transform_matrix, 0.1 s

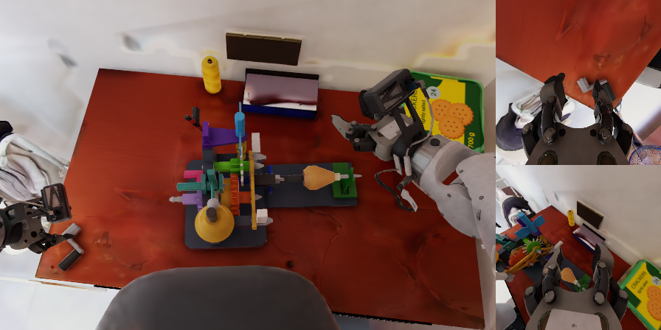R 491 -198 291, 73 58 -36, 62 -78 0, 58. L 343 364 68, 29 -41 -87, -93 -34 -16, 48. Camera 167 -24 852, 37 0 -93, 0 -100 0
right matrix: 0.280 0.620 0.733 0.491 0.220 -0.785 0.580 -0.198 0.935 -0.001 -0.356 0.291; gripper: 0.058
left matrix: 0.227 -0.929 0.294 0.343 -0.850 -0.336 -0.406 0.364 0.475 -0.158 -0.866 0.068; gripper: 0.048

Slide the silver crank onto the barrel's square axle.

right matrix: 0.280 0.620 0.733 0.491 0.219 -0.785 0.580 -0.198 0.935 -0.002 -0.355 0.291; gripper: 0.059
left matrix: 0.380 -0.872 0.308 0.335 -0.801 -0.477 -0.361 0.373 0.462 -0.109 -0.880 0.064
